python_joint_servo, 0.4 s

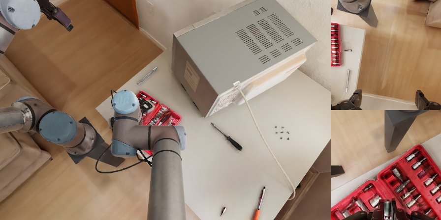R joints 137 -80 118 -128 -89 74, 227 140 73, 0 0 -100, 44 90 0, 14. L joints 110 -120 107 -87 -91 8, 249 533 374, 18 4 -98, -22 97 0, 88. Camera 160 -116 928, 24 26 -93, 74 -67 0
right.servo_j([2.397, -1.390, 2.063, -2.237, -1.559, 1.295])
right.gripper.move(0.014)
left.servo_j([1.925, -2.097, 1.871, -1.515, -1.589, 0.137])
left.gripper.move(0.088)

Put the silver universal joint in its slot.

right.servo_j([2.269, -1.473, 2.267, -2.353, -1.558, 0.493])
right.gripper.move(0.000)
left.gripper.move(0.087)
